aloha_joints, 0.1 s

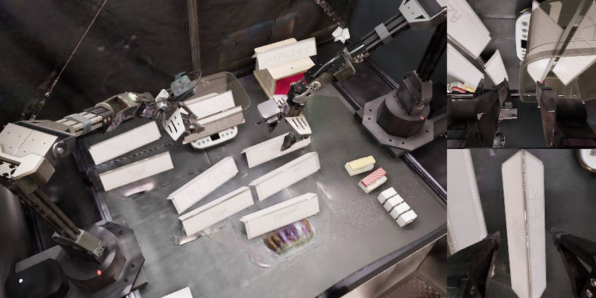R joints -18 4 37 10 28 -22, 104 -100 52, 2 37 -93, 100 -6 -1, 64. L joints 44 -1 38 -62 34 93, 206 101 133, -5 -72 -69, 100 -7 0, 35. Camera -388 331 928, 50 -26 -82, -46 -89 0
[0.768, -0.021, 0.661, -1.081, 0.586, 1.618, 0.55, -0.312, 0.078, 0.639, 0.177, 0.497, -0.382, 1.00]

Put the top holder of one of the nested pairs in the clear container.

[0.767, -0.009, 0.683, -1.096, 0.577, 1.635, 0.53, -0.310, 0.109, 0.663, 0.180, 0.468, -0.386, 1.00]
